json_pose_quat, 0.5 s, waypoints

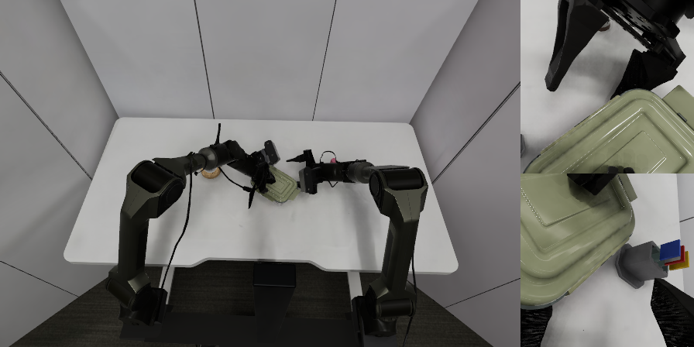R 424 -94 54, 35 75 -56, 68 20 70, 70. L 380 -27 73, 15 -58 -80, -97 -24 -1, 0. Camera -162 -14 910, 56 3 -83, 5 -100 0
{"right": {"position": [0.424, -0.094, 0.054], "rotation": [0.029, -0.421, -0.775, -0.470], "gripper": 0.070}, "left": {"position": [0.380, -0.027, 0.073], "rotation": [0.192, 0.747, -0.585, 0.252], "gripper": 0.000}}

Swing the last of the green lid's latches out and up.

{"right": {"position": [0.437, -0.099, 0.064], "rotation": [0.022, -0.423, -0.773, -0.473]}, "left": {"position": [0.378, -0.025, 0.067], "rotation": [0.194, 0.750, -0.584, 0.241]}}
